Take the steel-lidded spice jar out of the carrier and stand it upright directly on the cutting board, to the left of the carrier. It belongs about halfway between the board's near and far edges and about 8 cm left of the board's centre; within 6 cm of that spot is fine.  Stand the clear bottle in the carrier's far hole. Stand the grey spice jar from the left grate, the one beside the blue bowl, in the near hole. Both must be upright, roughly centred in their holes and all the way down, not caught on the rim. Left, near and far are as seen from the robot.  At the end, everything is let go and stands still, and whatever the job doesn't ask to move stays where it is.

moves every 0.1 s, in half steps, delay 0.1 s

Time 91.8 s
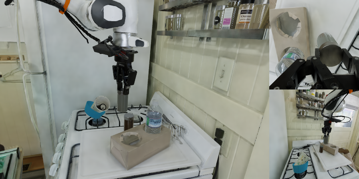C518 R490557405499600497443502582043e389461348

R530494433508502498490
R526494445508500498490
R528498441506500498490
R530500441506500498490
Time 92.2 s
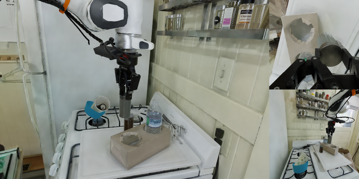C518 R493557394499600498446501584043e388461346

R532502439
R532502443504500496490
R529510457
R523514471
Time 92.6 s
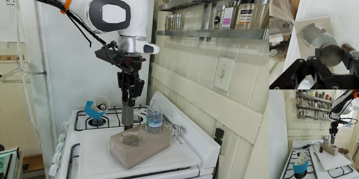C518 R496559383498600498449500586043e388461345

R519516481504496496490
R520516487
R520512491
R520508493
